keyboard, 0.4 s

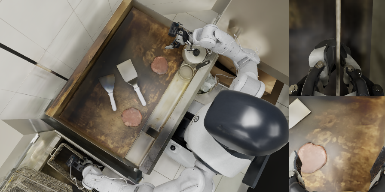R 141 1019 470, -79 57 23, 29 2 96, 120. L -399 1276 -267, -48 84 24, 57 10 82, 5. Camera 1209, 1 99 13, 100 -1 0

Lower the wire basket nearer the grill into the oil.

L> r1 z19
